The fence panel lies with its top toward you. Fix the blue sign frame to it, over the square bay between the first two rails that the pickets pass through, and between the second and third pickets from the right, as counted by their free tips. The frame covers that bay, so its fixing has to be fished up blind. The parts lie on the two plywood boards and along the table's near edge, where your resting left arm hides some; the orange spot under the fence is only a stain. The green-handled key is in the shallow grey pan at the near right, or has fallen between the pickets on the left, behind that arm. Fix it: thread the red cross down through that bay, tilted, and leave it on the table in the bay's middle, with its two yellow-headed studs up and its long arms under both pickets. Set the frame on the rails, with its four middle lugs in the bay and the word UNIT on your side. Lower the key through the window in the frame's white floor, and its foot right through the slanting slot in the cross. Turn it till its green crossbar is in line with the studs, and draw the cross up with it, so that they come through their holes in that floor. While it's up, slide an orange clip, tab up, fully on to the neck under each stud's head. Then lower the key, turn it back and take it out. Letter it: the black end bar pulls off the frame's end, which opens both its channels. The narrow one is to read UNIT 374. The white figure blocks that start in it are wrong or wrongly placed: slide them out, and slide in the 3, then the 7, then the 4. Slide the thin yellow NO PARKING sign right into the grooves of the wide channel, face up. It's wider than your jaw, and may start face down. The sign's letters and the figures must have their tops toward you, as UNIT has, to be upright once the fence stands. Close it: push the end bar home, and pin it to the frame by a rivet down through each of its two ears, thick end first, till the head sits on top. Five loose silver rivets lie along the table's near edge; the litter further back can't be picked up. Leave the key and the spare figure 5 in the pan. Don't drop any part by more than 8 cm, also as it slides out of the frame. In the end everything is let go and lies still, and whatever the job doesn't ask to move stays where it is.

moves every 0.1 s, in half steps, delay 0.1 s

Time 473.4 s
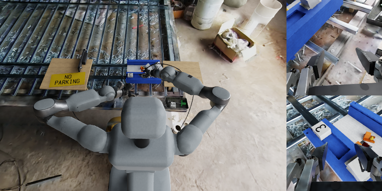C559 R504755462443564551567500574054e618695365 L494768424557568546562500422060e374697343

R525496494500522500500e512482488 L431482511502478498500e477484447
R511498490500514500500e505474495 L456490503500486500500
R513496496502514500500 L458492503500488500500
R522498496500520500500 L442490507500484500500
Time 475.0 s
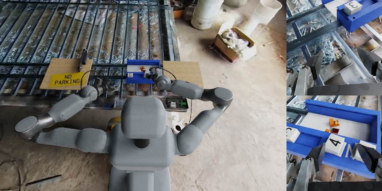C559 R523753460480564574596499526062e619692364 L449761434534568565589499455064e366694315

R521498494500524500500 L427496524498486500500
R517498493500522500500 L429498526498488500505
R521496494500524500500 L427502526496488501505
R521498492500524500500 L430502530498488500500
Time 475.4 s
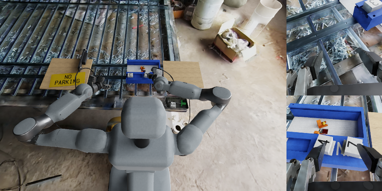C559 R529752460494564576600499508062e617693366 L436761439528570566593498463067e366694313

R515496495500520500506 L430502528498488500500
R513498496500516500506 L430504528496488501500
R516498497500516500500 L430502528496488501500
R514500498500514500500 L432502529496490501500
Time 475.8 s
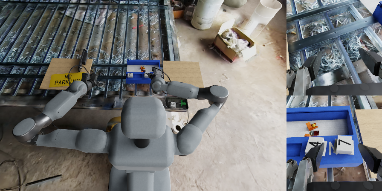C559 R534752459507564576600499492068e614693369 L420762445521572566596498472069e365694313

R506500499500510500500 L432502529498490500500
R506500499500508500500 L430502530498488500500
Re494476503 L432504528496488501500
Re496470503 L434502527496490501500
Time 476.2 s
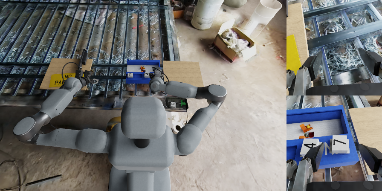C559 R535752458511564576599499486068e613693370 L408763450517573566598497479069e366694314

L434502527496490501500
L430502530496490503506
L430502530498490502506
Re496476501 L430502530498488500500
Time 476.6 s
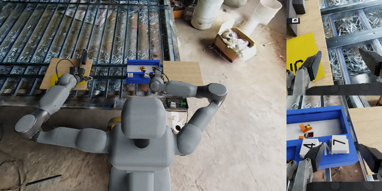C559 R535752459511564576599499486068e612689370 L395763455512575565599497486072e366693317

Re496472501 L430504528496488501500
L432504528496490501500
L432504528496490501500
L430504528496488501500
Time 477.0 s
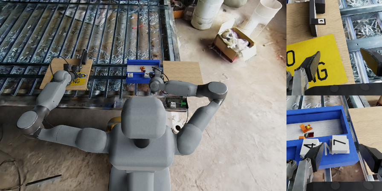C559 R535752459511564576599499486068e612686370 L381764461507577563600497493074e367693322

Re496478501 L430504528496488503500
Re496474499 L429506526496490503500
L429508526496490501500
L427508524496488501500
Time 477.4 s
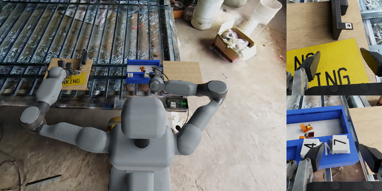C559 R535752459511564576599499486068e611683370 L367764466502578562600497501074e368692328

L433506523496488501500
L456504515496492501500
Re496478499 L465502512498494502506
Re494474499 L465502512498496502506
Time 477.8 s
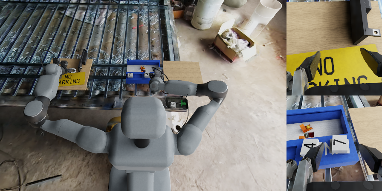C559 R535752459511564576599499486068e611683370 L356765470497580560600498508075e371690335

R502496502 L467504511498496500500
L471506509
L479508506498496500500e510480521
L482506503e509478519
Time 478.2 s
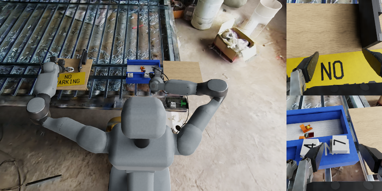C559 R535752459511564576599499486068e610679371 L350766473496580560599497511080e373689339

Re496482499 L482502503
Re496478499 L483502505498498502500
L485502507
L488506504498498500500
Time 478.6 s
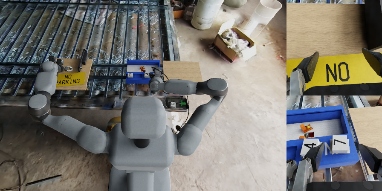C559 R535752459511564576599499486068e609677371 L347765474494580559599498512080e374687342

L490506500e508488513
L498506498e506486509
hold
hold
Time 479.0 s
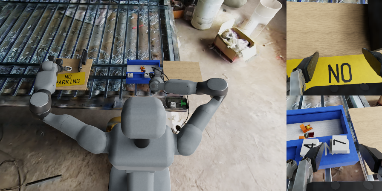C559 R535752459511564576599499486068e609677371 L346766474494581558599498513080e375685343

hold
hold
hold
R501508506500500500485 L501524508492500499500
R502516512500500500485 L498548512484500501500
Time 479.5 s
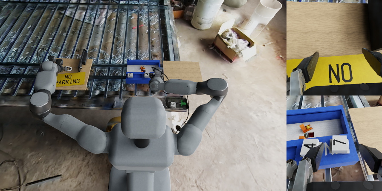C559 R535752459511564576599499486066e609677371 L346766474494582558599498513080e376685345

R504528522498500500489 L493554509484500503500
R505536528 L484548503488500502500
R508534525 L484534499492498501500
R507530517 L487522496e515496520
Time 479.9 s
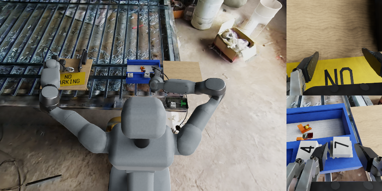C559 R536758464511565576599500486053e608680372 L346776477494586550599499512080e382687355

R505524515 L493516495e510490511
R504522513 L491514495
R503514508500500500460 L495514483
R502506502500500500460 L499512470
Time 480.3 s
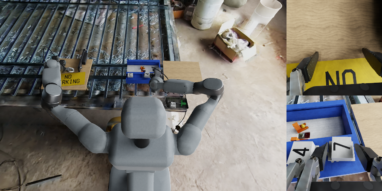C559 R536761466511565576599499486048e607682373 L346777477494586550599499513081e383686357

R502502502500500500460 L502512461
R502502502500500500463 L504514463e486478474
R502502500500500500463 L506514463e488476478
R502502500500500500463 L502512461
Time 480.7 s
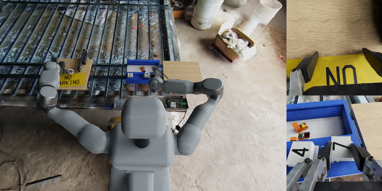C559 R536762466511565576599500487038e607682373 L346777473494586551599499513081e380684352

L501512459
L504512461
L504512461
L504512463e492480477
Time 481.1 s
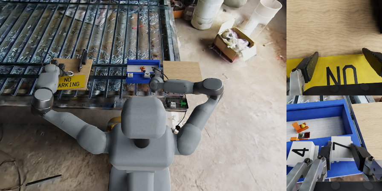C559 R536762466510565576599500487038e607682373 L347777467494586551599500513081e377681346

L504512463e494478479
L502514461
L502512461
L503512459
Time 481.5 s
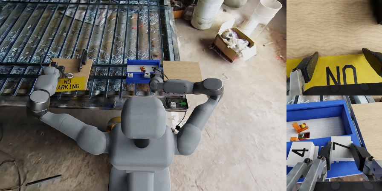C559 R536762466510564576599500487038e607682373 L347777462494586551599500513081e375678342

L500506478
L500500498e513478518
L498486500e515470516
L495476495
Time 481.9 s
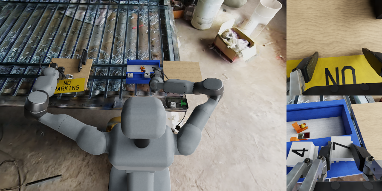C559 R536762466510564576599500487038e607682373 L348776460494587550599500512081e375676340

L497478492
L501484494
L499488492e506476501
L499488492e511472504
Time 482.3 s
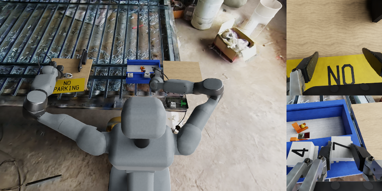C559 R536762466510564576599500487038e607682373 L348772459494587550599499513081e375673339

L497488492
L499488494
L501488494
L499494494e509482503
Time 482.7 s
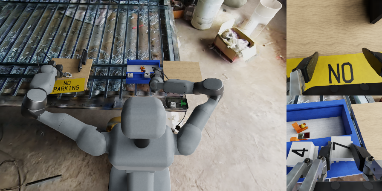C559 R536762466510564576599500487038e607682373 L348769458494587550599500513081e376669339

L499500496e509484507
L499502496
hold
hold
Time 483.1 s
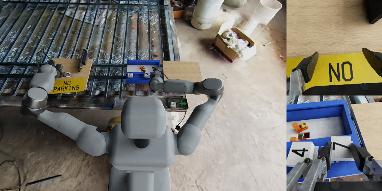C559 R536762466510564576599500487038e607682373 L348768458494587549599500513081e376667338

R500490500 L503498493504498499500
R498480500 L504494487510496496500
R496462501 L513490478515492491500
R491442506504496499490 L515484471519488491500e473504425
R473428509504486501490 L525480467522486488494e471518408
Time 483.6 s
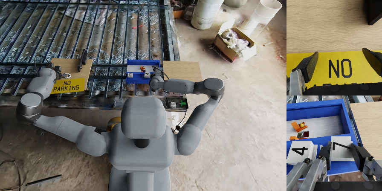C559 R537759465511566575599499487038e608680372 L348766455493582556598496518081e373669329

R457426507504478501490 L526478461524486488494
R463438508504482501490 L526486471520490489495
R452448506504476501490e513496490 L531482477520492487495
R440448506502468502490e514498488 L523474482518486487500
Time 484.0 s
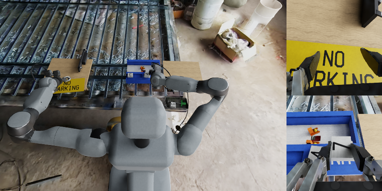C559 R530749466501565576600498500038e610676370 L351763448493574567596486526075e367676312

R460462505503480504490 L520488489509490490500e516432501
R487472508504496501490 L504500487e512456510
R497484507 L501510494
R493484507 L502508498
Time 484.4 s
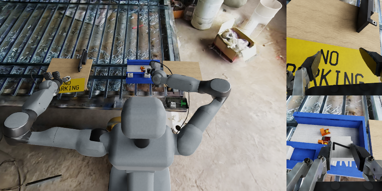C559 R525745465493566575599499511038e611676369 L353760446493570571593480530072e368671309

R493484507
R493486505
R493486505
R493486505
R493486505
R493486505
R495488505
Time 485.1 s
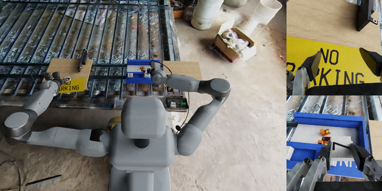C559 R524744466493565575599499511038e611676369 L354760446493570571593479530072e368671309

R497492505
R498494502
hold
hold
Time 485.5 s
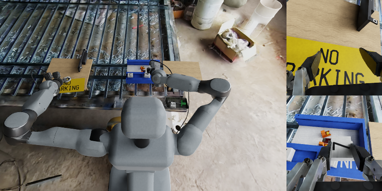C559 R524743466492565576599499511038e611676369 L354760446493570571593480530072e368671309

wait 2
R490494500500494500490 L505498507504496497492
R480490499500488500490 L511496514507492495492
R470482501500482502490 L524494524510488488494
R464476502500478502490 L532492531512486486500
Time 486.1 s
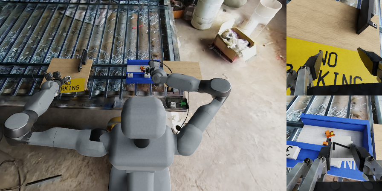C559 R520742465487565575598499518038e611675368 L354760448491568573591476533065e368674309

R454468504502472500490 L534492535518482485494
R446464503502468500490 L534492535519478483494
R466474504500480500490 L528498520512486486500
R464476504500478500490e498500502 L521496515512486486495e495534497
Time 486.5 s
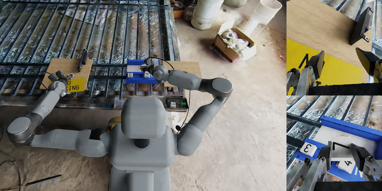C559 R510736465472565571593499538038e611673368 L360758455487560579583463542059e366684308

R443474499500468500490e493498505 L514496514517478483500e499514506
R466482504500480502490 L515502508512486488500
R464492504500480500490 L517504507511488490500
R447496501500468500490 L515494516517478483500
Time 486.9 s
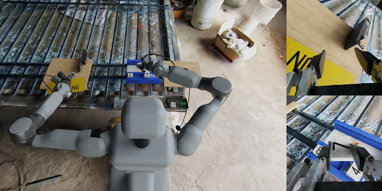C559 R500732465459564564584500554038e610673369 L361757457482553583573450548055e366686310

R436504503500464500490 L521500515519476481493
R442516506500464500490e463484522 L523502515517478483493
R442532504498466498490e456484526 L522506513517478483492
R451538508500468498490 L523502515517480483495e504510536
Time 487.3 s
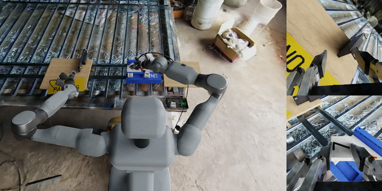C559 R486733463442564550565500576038e604672372 L363756461473543586555434551049e367682317

R469528507500480500490 L518506509511488490500e501522518
R475538508500484500490 L513504504511488490495
R458544503500476500490e454508526 L508502501514484486500
R460550503498478498490e452508526 L514502502512488488500
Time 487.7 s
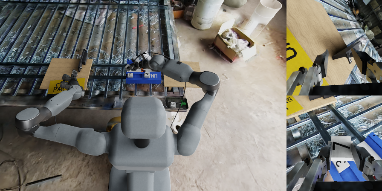C559 R476740463433564539550500587038e597673377 L365756462465537586542424550043e367685321

R467550508500478498490 L508502487514492488500e493534483
R463552508500476500490 L501504471518494485500e486552454
R464554506500478500490 L492510463515494483500
R467550508500480500490 L492512451516498485500
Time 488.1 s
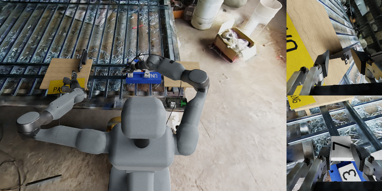C559 R467749462428564525533500595038e586677383 L365755459463530588531415542041e366690317

R467548508500478498490 L488508437514502489500
R481532507500488498490 L489514455507500495500
R500512512e497524505 L500508488503498495500
R508502509e510518500 L509502503507500493500
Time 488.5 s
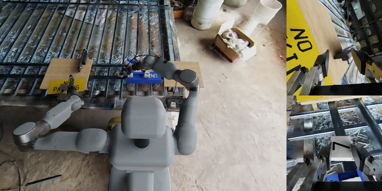C559 R461756463426565516521499598038e576682387 L362757450464525590527411536041e365695307

R488516500498492502490 L510506498507498493500e501524494
R488518500500492500490 L513512496507500491500e500530488
R497512505 L498508476511498490500e500534465
R505502505 L489508471508500489500e502538449
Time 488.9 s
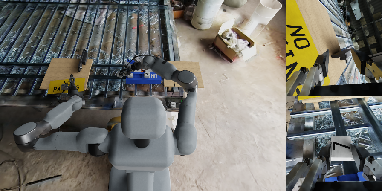C559 R459758463425565513517500599038e575686388 L364756450465524591525409534041e365697306

R505510503 L476510443516500485500e510568403
R505518503500500500490e504524501 L464508415523500480500e526610352
R506524501e502530502 L445508385529498479500e546636310
R504514501 L427500388524494484500e551626317
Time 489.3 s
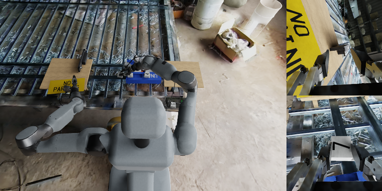C559 R459760463425565514517499599038e575687388 L370759449471521593519406527041e367705301

R505504503 L402492397517486493500e549594342
R507506503 L402490397517486493500e559578356
R508514501 L447500413518494487500
R511520502 L475508425520500485500
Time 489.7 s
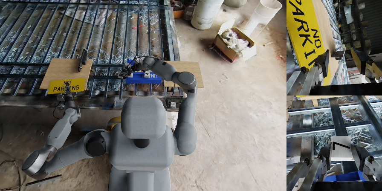C559 R460762463425564513517499599038e575689388 L359759432469511595511402515041e375724276

R509516503 L485504456513500490500e548546445
R507508503e504516499 L481524459509498490500e551554455
R507502503e506516499 L485524456516500489500
L480534455513498490500
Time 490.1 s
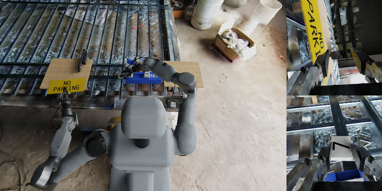C559 R461764463425565514517499599038e576691388 L357760422471503596503400504041e385733264

L488540476505498495500
R504504499 L495540493e522532498
R504504499 L500540498e521532503
L498530498
